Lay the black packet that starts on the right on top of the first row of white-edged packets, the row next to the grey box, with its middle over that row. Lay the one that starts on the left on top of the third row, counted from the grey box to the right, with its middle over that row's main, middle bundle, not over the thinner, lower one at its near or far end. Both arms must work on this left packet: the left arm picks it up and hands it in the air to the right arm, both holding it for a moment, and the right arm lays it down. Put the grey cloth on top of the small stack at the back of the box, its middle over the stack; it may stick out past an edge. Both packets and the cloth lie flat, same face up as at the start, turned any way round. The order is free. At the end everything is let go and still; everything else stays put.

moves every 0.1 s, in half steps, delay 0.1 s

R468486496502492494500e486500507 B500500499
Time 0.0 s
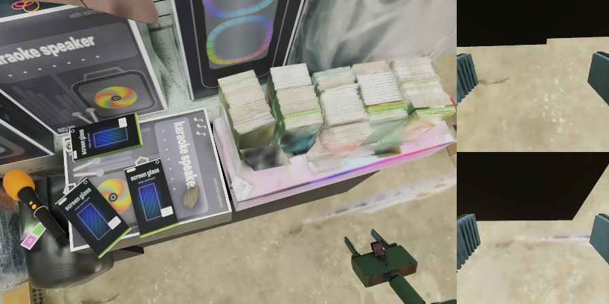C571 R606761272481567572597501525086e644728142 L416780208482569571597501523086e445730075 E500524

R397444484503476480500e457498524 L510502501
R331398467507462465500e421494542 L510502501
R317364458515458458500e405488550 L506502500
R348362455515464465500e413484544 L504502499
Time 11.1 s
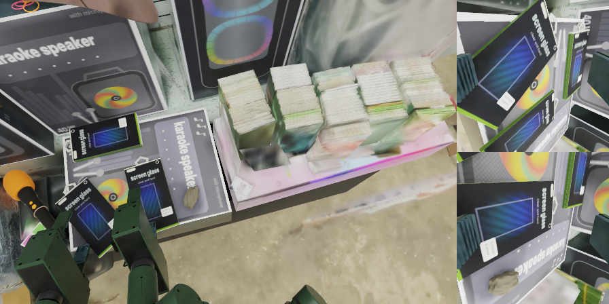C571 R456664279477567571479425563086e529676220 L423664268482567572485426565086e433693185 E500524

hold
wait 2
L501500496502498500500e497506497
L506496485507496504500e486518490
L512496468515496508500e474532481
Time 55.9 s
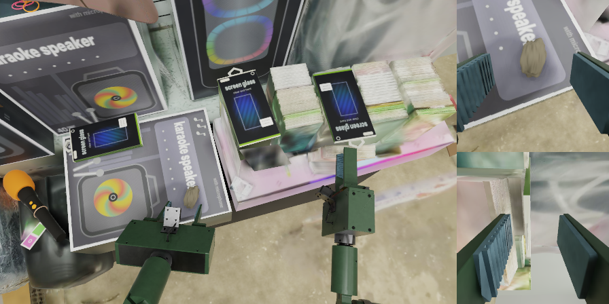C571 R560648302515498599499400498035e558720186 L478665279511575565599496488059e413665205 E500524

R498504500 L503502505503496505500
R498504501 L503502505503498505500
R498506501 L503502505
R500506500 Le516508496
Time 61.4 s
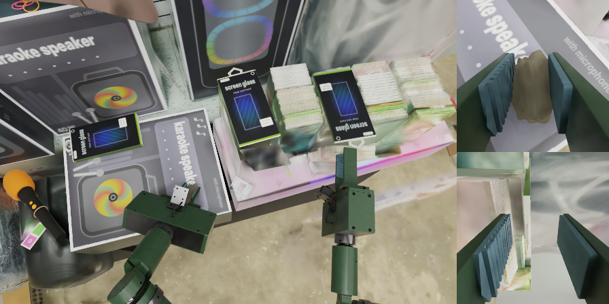C571 R560648302515498599499400498035e559720187 L481671290520574564595501469025e412666204 E500524

R500506502 L500472500
R500504502 L500472500
R498506500 L500482500
R498506500 L500494500
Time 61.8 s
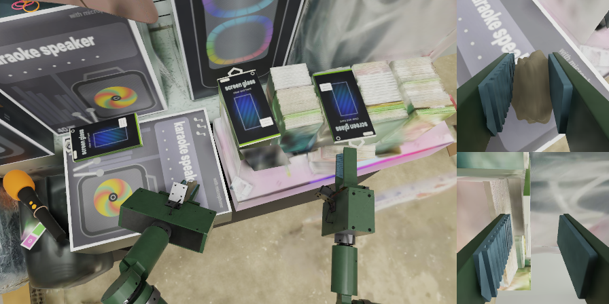C571 R560648302515498599499400498035e559720187 L481665290520574564595501469025e413663205 E500524

R500506500
R500506500
R500506500
R500504500
R498504501
R498506501
R500506500
R500506500
R500506500
R498504500
R498506500
R500506500
R500506500 L478496521500494500500e498494501
R500506502 L424492573502478499500e490482506
R500506502 L356488622502460499500e481470510
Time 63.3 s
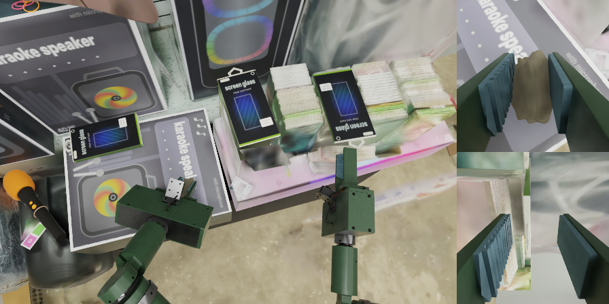C571 R560648302515498599499400498035e559720187 L474664297516574565597500476025e412660206 E500524

R498506500 L307490635500450498500e477458511
R498504500 L297498618500452500500e475456510
R500506500 L324504583500460502500e480462507
R500506500 L390504544498476500500e488476505
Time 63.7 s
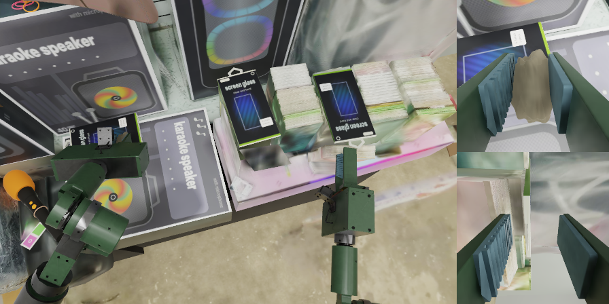C571 R560648302515498599499400498035e559720187 L437664320495574567600500507025e408654208 E500524

R498506500 L459500514498492500500e496490501
R500506502 L493498502
R500506502
R498506500
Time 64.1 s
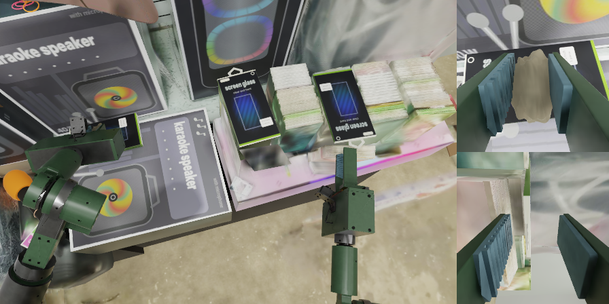C571 R560648302515498599499400498035e559720187 L427664323490575566599500515025e407651208 E500524

R500504500
R500504500
R498506500
R498506500
R500506500
R500506502
R500506502
R500506500
R498506500
R498506500
R500506500
R500506500 L500508502
R498506500 L499514504
R498504501 L499514504
R500504502 L499514504
R500506500 L500508502
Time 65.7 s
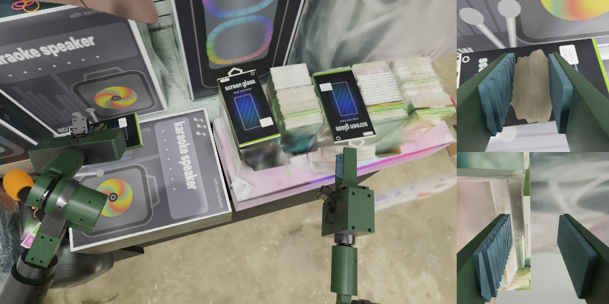C571 R560648302515498599499400498035e559720187 L427666324490575566599500514025e407652208 E500524

R500506500 L500508502
R500506500 L499510504
R498506500 L499510504502500499500
R498504500 L498508501
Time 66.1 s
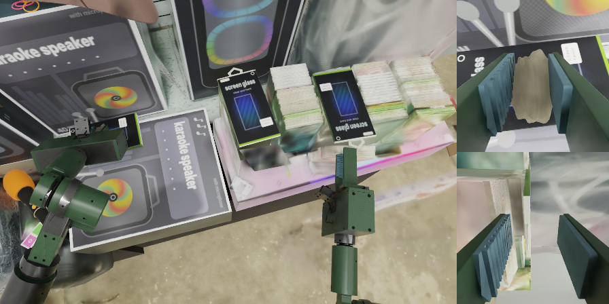C571 R560648302515498599499400498035e559720187 L427668325491574566599500514025e407653208 E500524

R500506500 L500510502
R500506500 L500510502
R500506500 L500508502
R500506502 L500506502
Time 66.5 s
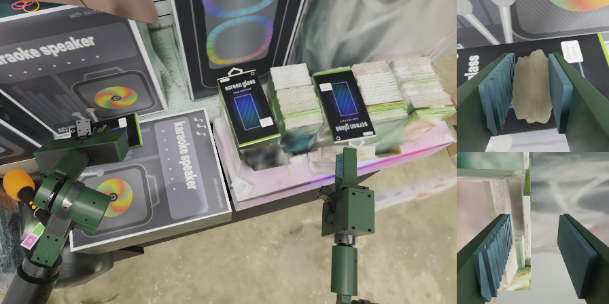C571 R560648302515498599499400498035e559720187 L427670325491574567599499514025e407654208 E500524

R498504501 L498506501
R498506500 L498506501
R500506500 L500506502
R500506500 L500506502
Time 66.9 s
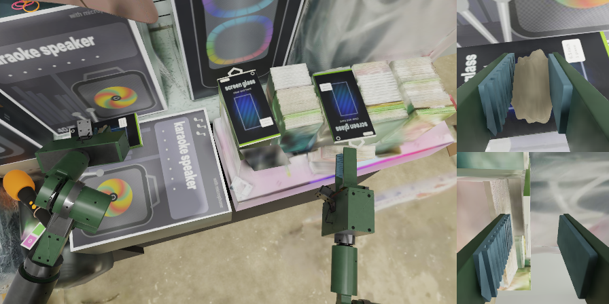C571 R560648302515498599499400498035e559720187 L427671326491574567599499514025e407655208 E500524

R500506500 L500506502
R500504500 L500506502
R498506500 L500508502
R498506500 L500508502
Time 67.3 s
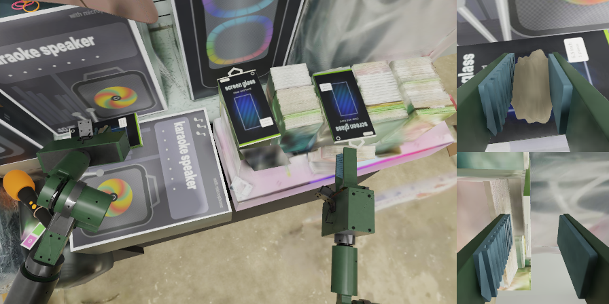C571 R560648302515498599499400498035e559720187 L427672326491574567599499514025e407655207 E500524

R500504502 L498506501
R500506502
R500506500
R500506500
R498506500
R498504500
R500504500
R500506500
R500506500
R500506500
R500506502
R498506501
R498506500
R500506500
R500506500
R500506500
R498506500 L500500500500500500530
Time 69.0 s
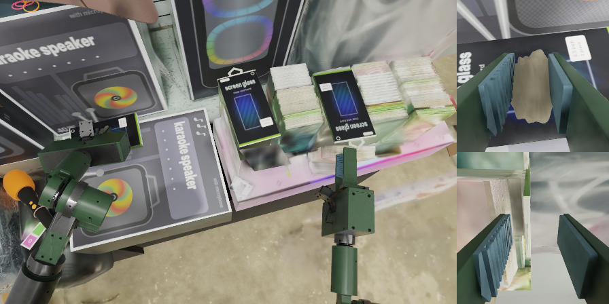C571 R560648302515498599499400498035e559720187 L427673326491574567599499514024e407656207 E500524

R498504500 L500500500500500500530
R500504502 L500500500500500500516
R500506502
R500506500
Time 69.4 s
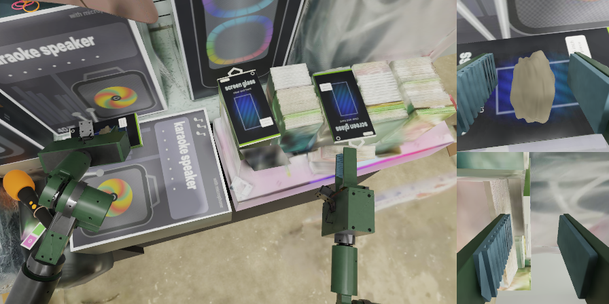C571 R560648302515498599499400498035e559720187 L427673326491574567599499514054e407656207 E500524

R500506500
R498506500 L502490492
R498504500 L504482484
R500506500 L502480482
R500506500 L502480482
R500504500 L503488488
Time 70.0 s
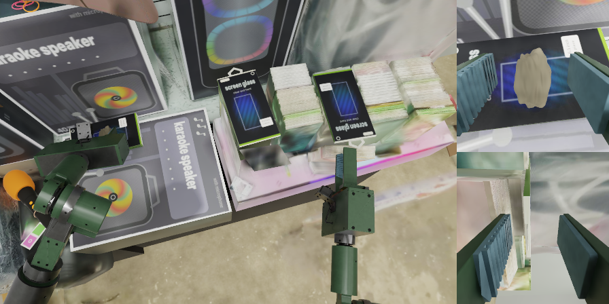C571 R560648302515498599499400498035e559720187 L427670323491574567599499514054e406656207 E500524

R498506500 L501488488
R498506500 L502484484
R500504502 L502480482
R500506502 L502480482498498501500
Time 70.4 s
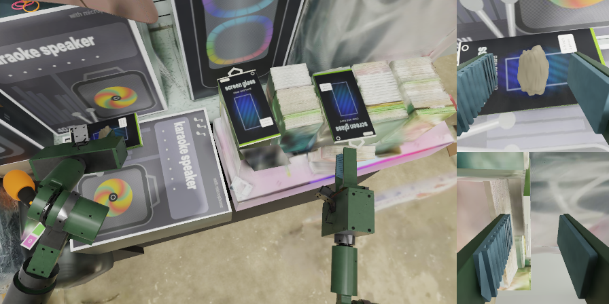C571 R560648302515498599499400498035e559720187 L428666320491574567599500514054e405656207 E500524

R500506500 L502488490
R500506500 L500496498
R498506500
R498506500
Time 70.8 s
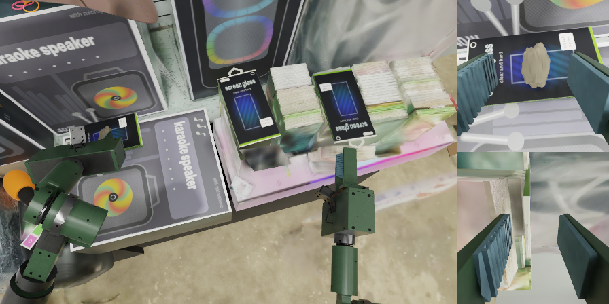C571 R560648302515498599499400498035e559720187 L428664318490574566599500515054e405656207 E500524

R500506500
R500504500
R500506500
R500506502
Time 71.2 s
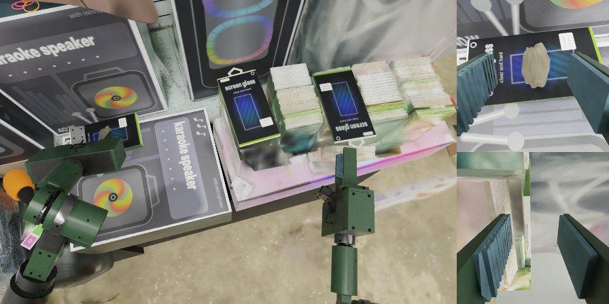C571 R560648302515498599499400498035e559720187 L428664318490574566599500515054e405656207 E500524

R500506502
R498506500
R498504500
R500504500
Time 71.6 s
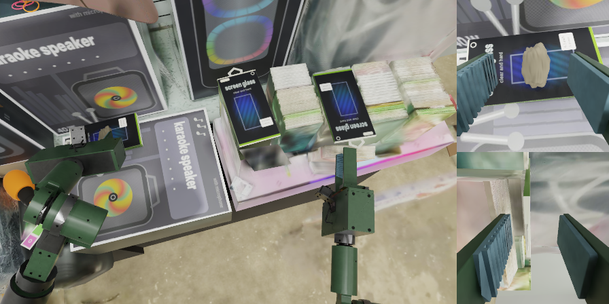C571 R560648302515498599499400498035e559720187 L428664318490574566599500515054e405656207 E500524

R500506500
R500506500
R500506500
R498506500
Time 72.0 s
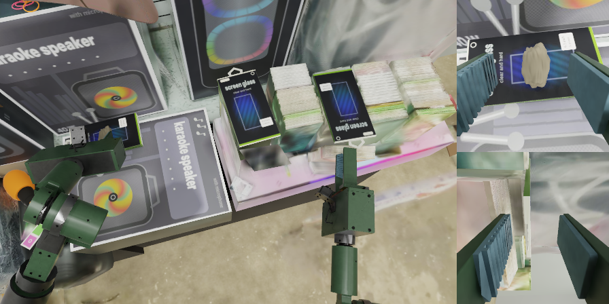C571 R560648302515498599499400498035e559720187 L428664318490574566599500515054e405656207 E500524

R500506500
R500504502
R500504502
R498506500
R498506500
R500506500
R500506500
R500504500
done
